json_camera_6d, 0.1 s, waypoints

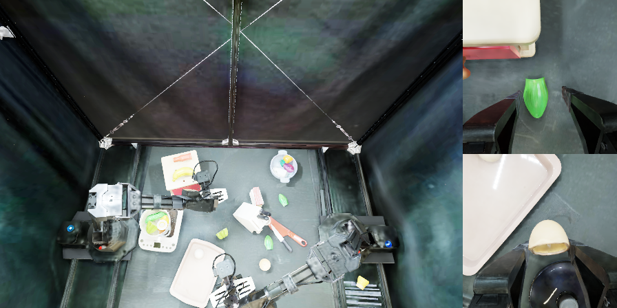R -9 465 970, -16 3 99, 93 -32 16, 39. L -98 183 1126, -9 2 100, 96 -26 9, 45. Camera 1135, 2 -44 -90
{"right": {"position": [-0.009, 0.465, 0.970], "rotation": [-0.322, -0.947, -0.020, 0.933, -0.321, 0.162], "gripper": 0.039}, "left": {"position": [-0.098, 0.183, 1.126], "rotation": [-0.259, -0.966, -0.007, 0.962, -0.259, 0.091], "gripper": 0.045}}

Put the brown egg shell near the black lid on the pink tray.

{"right": {"position": [-0.067, 0.475, 0.950], "rotation": [-0.685, -0.715, -0.142, 0.642, -0.684, 0.345], "gripper": 0.034}, "left": {"position": [-0.108, 0.187, 1.152], "rotation": [-0.244, -0.970, -0.008, 0.964, -0.243, 0.110], "gripper": 0.044}}
